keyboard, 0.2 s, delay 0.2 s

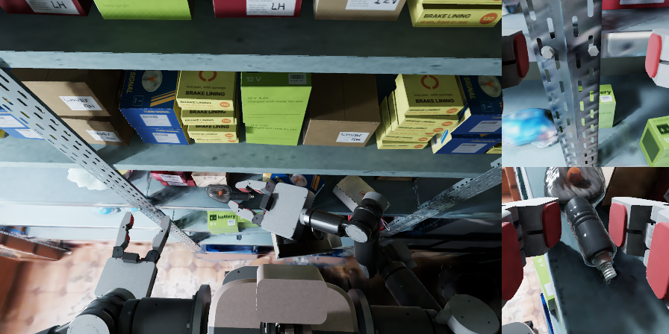R -60 1011 326, -73 55 40, 39 -14 91, 46. L -345 1032 257, 9 30 95, 99 5 -11, 106. Camera 1397, -1 92 39, 100 1 0

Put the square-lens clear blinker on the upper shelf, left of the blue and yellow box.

R> d10 r11 s7
